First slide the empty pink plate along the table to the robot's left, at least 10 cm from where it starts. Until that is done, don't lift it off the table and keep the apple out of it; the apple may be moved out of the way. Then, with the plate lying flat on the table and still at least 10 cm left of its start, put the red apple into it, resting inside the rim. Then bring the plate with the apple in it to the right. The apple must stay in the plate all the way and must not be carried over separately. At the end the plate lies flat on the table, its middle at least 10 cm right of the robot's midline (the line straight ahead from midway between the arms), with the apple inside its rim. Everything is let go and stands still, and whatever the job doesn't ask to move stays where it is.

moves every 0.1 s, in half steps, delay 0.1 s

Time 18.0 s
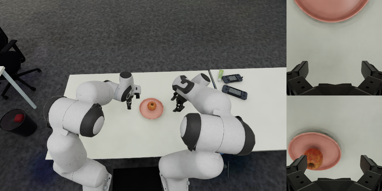C556 R553744392460591498505500400085e559620296 L477757403500600500506500400085e440628314

hold
hold
hold
hold
hold
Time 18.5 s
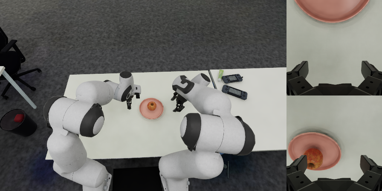C556 R553744392460591498505500400085e559620296 L477757403500600500506500400085e440628314

done
